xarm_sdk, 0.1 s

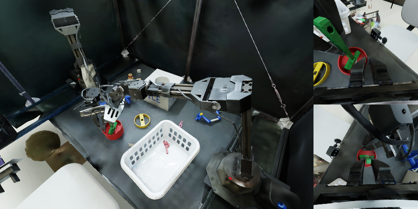R -153 62 123, -24 41 -88, 85 52 1, 11. L -190 92 56, -46 -71 -53, -83 56 -2, 4. Camera -345 -354 654, 54 42 -73, 62 -79 0
right.set_servo_cartesian([-153.1, 62.0, 122.8, 179.5, -28.4, 121.6])
right.set_gripper_position(149)
left.set_servo_cartesian([-190.0, 92.0, 56.4, -177.9, -57.7, -125.5])
left.set_gripper_position(53)

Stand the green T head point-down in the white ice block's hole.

right.set_servo_cartesian([-152.7, 63.5, 122.3, 179.6, -27.9, 122.9])
right.set_gripper_position(0)
left.set_servo_cartesian([-188.3, 98.1, 44.2, -178.7, -55.4, -124.8])
left.set_gripper_position(0)
